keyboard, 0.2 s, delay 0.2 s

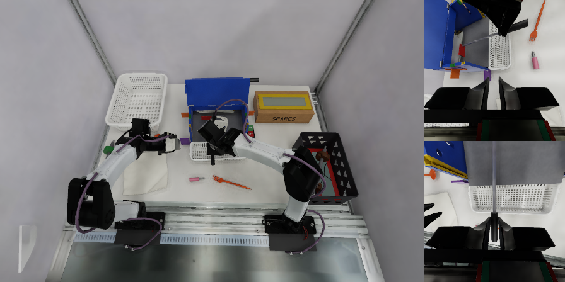R 0 844 454, -16 82 55, 99 17 3, 17. L -148 823 465, 84 48 25, 4 41 -91, 20. Camera 960, 0 86 51, 100 0 0

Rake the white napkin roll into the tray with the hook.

R> f1 w5 x17
